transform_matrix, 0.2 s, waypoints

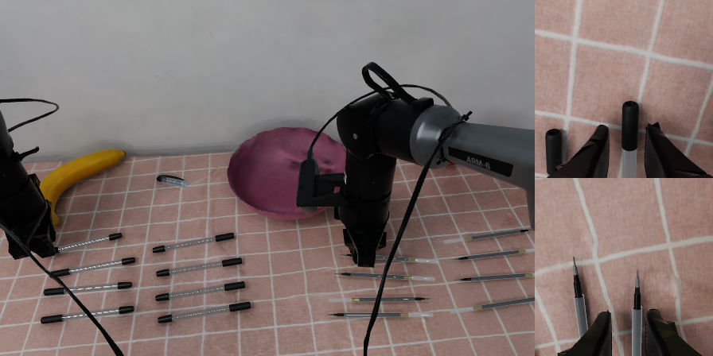R 395 -75 27, -3 -1 -100, 99 -13 -2, 18. L 430 393 28, -1 0 -100, 97 25 -1, 20. Camera 22 23 557, 70 4 -71, -1 -100 -7
right matrix: 0.130 0.991 -0.025 0.395 0.991 -0.131 -0.013 -0.075 -0.016 -0.023 -1.000 0.027; gripper: 0.018
left matrix: -0.252 0.968 -0.013 0.430 0.968 0.252 0.004 0.393 0.007 -0.011 -1.000 0.028; gripper: 0.020

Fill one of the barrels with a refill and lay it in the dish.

right matrix: 0.138 0.990 -0.017 0.396 0.990 -0.138 -0.007 -0.077 -0.009 -0.016 -1.000 0.016
left matrix: -0.240 0.971 -0.009 0.428 0.971 0.240 0.000 0.391 0.002 -0.009 -1.000 0.018
